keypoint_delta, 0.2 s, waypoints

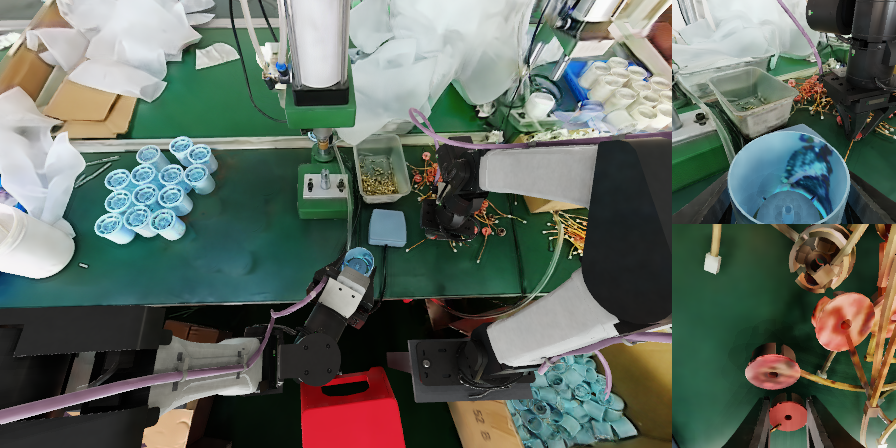R 227 588 245, 0 100 -2, 98 0 -21, 18. L 41 479 139, 48 11 87, 87 2 -48, 51. Camera 604, 1 91 42, 100 -1 0

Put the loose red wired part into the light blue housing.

R484453480504500501495500500 L500500500490500505510500495
